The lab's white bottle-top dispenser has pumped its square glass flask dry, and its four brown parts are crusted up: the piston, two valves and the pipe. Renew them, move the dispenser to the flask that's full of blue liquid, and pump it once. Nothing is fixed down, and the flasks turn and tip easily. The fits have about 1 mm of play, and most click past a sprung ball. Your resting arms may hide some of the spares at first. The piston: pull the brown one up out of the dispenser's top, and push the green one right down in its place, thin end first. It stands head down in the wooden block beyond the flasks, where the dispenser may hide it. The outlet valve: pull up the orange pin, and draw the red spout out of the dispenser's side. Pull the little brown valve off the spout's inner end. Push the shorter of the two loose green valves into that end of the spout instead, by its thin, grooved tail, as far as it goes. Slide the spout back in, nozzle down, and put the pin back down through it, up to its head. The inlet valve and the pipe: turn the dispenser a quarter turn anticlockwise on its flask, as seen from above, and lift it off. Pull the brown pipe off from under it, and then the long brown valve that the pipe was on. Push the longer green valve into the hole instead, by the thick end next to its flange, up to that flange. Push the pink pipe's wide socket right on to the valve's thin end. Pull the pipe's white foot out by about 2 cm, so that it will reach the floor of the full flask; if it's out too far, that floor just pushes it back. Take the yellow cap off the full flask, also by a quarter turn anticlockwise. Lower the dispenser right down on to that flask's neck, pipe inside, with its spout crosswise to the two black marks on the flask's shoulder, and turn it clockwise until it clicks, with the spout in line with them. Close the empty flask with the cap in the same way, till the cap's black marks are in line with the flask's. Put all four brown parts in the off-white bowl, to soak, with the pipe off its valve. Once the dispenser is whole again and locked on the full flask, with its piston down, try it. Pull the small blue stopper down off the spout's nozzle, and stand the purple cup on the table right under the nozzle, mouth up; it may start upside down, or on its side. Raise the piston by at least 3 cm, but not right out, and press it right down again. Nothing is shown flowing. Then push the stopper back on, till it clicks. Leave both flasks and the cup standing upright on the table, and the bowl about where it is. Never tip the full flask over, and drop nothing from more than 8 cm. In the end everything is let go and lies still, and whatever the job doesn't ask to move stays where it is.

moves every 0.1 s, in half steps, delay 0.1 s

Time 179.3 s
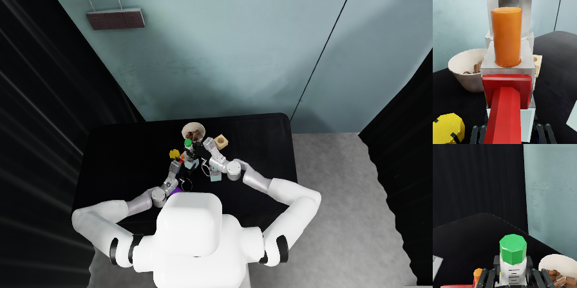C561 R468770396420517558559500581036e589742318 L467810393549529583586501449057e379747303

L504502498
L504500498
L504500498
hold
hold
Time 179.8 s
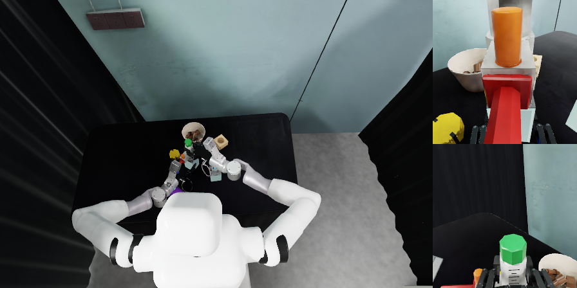C561 R468770396420517558559500581036e589743317 L468811393548529583586501449057e379747303

hold
R502500502500502500517 L502500500500500500516
R502500502500502500517 L502500500500500500516
R500500500500500500514 L502500500500500500514
R498490502 L496500502
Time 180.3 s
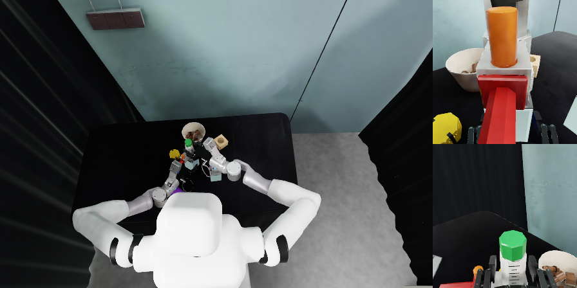C561 R468771396421518558559501580049e589743317 L469811393549529582586500449069e379747303

R498492502 L496500502
R500492502 L496500502
R500494502
R500496502
hold
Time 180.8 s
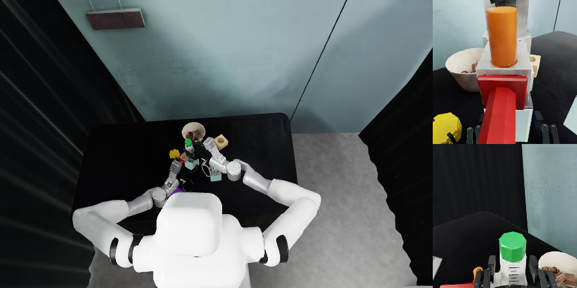C561 R468770396421518558559501580051e590743316 L468811393549529582586500449071e378747303

R513494489 L489494487500504502500
R529492478 L478488471500506500500
R546494465500502500500 L467482454500510500500
R553498457500504500500 L462478444500512500500
R547516447502518500500 L451490459498508502500
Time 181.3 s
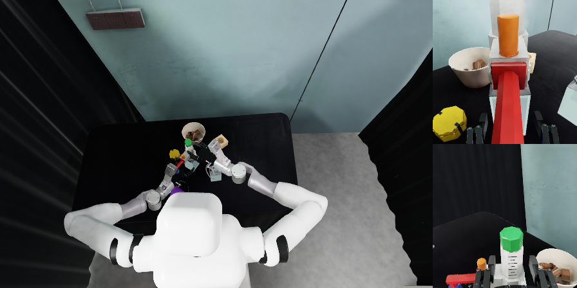C561 R475768391421517559560500580051e594741312 L463808386553530580583501445071e374743299

R538536439502532500500 L448500477496502502500
R535564414498542502521 L428510495488496507500
R544576407498550504521 L410516506483494509500
R546594407496550504513 L401502518477490514500
R551604415496550504500 L402488528471488516500
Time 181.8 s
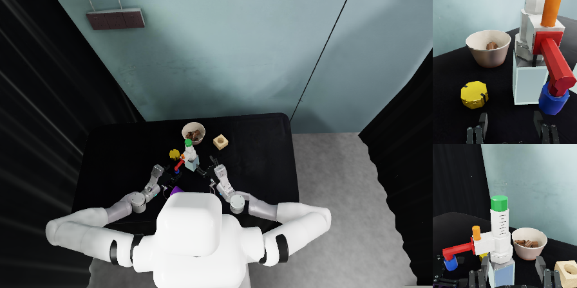C561 R490780374453512587588498548071e595750299 L442812382548545575585499447071e366733291

R550618439498544504500e454584437 L434474538469488516500
R547626457496538502500e448580431 L459474547469486518500
R543614481496532500500 L498482558469486518500
R530596494498524500500 L522492569467486518500
R516566501500514500500 L551500573469490516500e555540603
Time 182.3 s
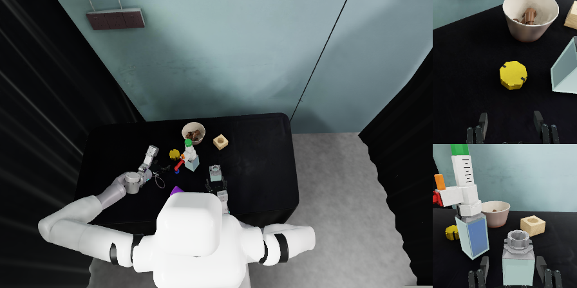C561 R501804366481511598598500519071e586766288 L432811391530572562591498459071e366727295

R508546499500508500500e473528460 L559504576471490516500e573544612
R504522500e483520455 L552508557477492512500
R506514496 L539502540486496507500
R502504498 L517500521494498502500
L509498509
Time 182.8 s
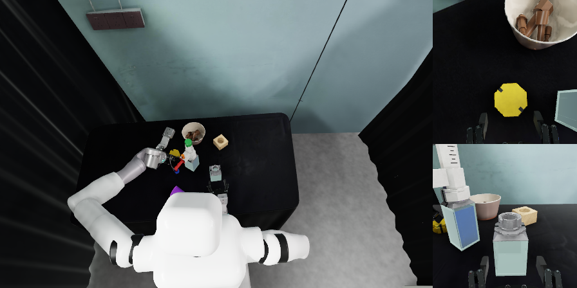C561 R503812367487510599599500513071e581771282 L442813405517587547594500466071e380734315

hold
hold
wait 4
L505510510
L507524516
L509536517
